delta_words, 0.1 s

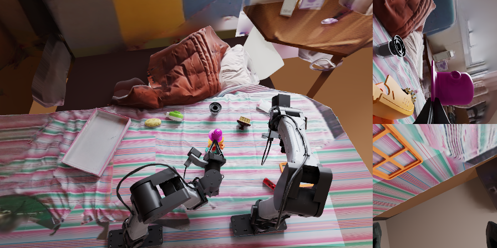R 413 768 388, 71 71 2, 28 -31 91, 93. L 91 788 388, 14 -1 99, 26 -96 -4, 2. Camera 943, -2 85 52, 100 2 0

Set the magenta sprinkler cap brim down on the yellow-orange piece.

R right 0 open 1 L right 5 up 5 away 3 ccw 7 tipright 9 close 2
